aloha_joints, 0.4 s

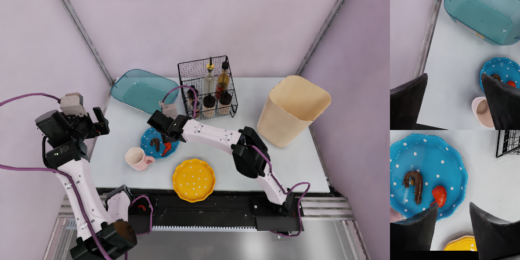R joints 62 129 112 -44 26 40, 295 136 99, 59 19 -78, 26 -96 -3, 50. L joints 33 49 56 -37 21 11, 255 408 274, 89 14 -43, 16 -99 0, 85. Camera -124 8 849, 51 3 -86, 1 -100 -3
[0.584, 0.855, 0.980, -0.637, 0.371, 0.196, 1.00, 1.074, 2.246, 1.949, -0.768, 0.448, 0.692, 0.58]

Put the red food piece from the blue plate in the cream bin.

[0.584, 0.855, 0.980, -0.637, 0.371, 0.196, 1.00, 1.099, 2.403, 2.195, -0.952, 0.402, 0.696, 0.59]
